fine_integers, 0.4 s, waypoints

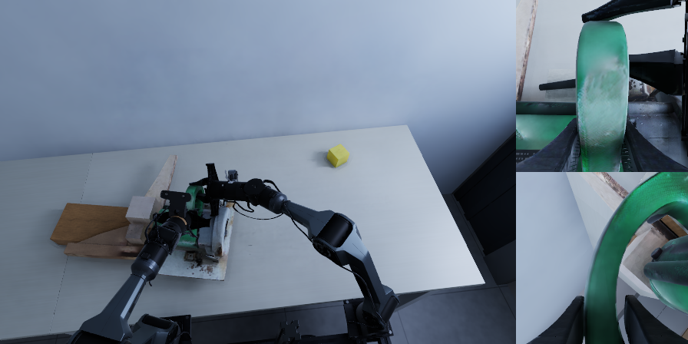R 390 200 207, 34 87 -36, -75 2 -67, 31. L 313 217 200, 68 -11 -73, -19 -98 -3, 29. Camera -125 32 1053, 55 -4 -83, -9 -100 -2
38982,19983,20725,-16310,10588,2665,3057,31326,21692,19983,28647,-3006,11434,2928

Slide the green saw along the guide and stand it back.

43450,19350,19932,-16549,10565,2965,0,35973,20960,19372,28787,-2828,10940,0
